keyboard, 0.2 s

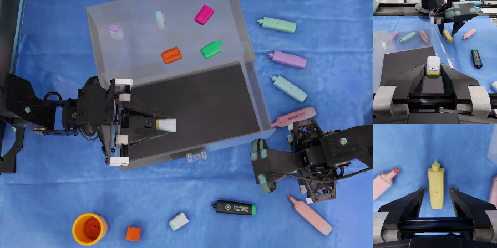R 214 767 95, 1 100 0, -17 0 99, 42. L -64 658 158, 96 27 -1, -1 0 -100, 22. Camera 782, -3 97 24, 100 3 0

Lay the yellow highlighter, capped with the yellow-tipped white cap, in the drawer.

R> r1 i3 q2 j6 L> x22
